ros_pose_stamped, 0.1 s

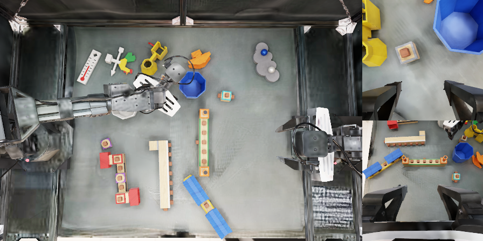R -6 -235 273, -1 57 -82, 100 0 -2, 55. L 160 71 61, 29 -11 -95, -63 -77 -10, 60. Camera -8 10 864, 10 -1 -100, 1 -100 1
right_pose: {position: {x: -0.0056, y: -0.2345, z: 0.2731}, orientation: {x: -0.676, y: -0.673, z: -0.206, w: 0.217}}
right_gripper: {position: 0.0553}
left_pose: {position: {x: 0.1597, y: 0.0712, z: 0.0607}, orientation: {x: 0.926, y: -0.342, z: 0.159, w: 0.003}}
left_gripper: {position: 0.0601}

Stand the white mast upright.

right_pose: {position: {x: -0.0057, y: -0.2346, z: 0.2730}, orientation: {x: -0.676, y: -0.674, z: -0.206, w: 0.217}}
right_gripper: {position: 0.0555}
left_pose: {position: {x: 0.1237, y: 0.0690, z: 0.0655}, orientation: {x: 0.868, y: -0.473, z: 0.151, w: -0.014}}
left_gripper: {position: 0.0610}
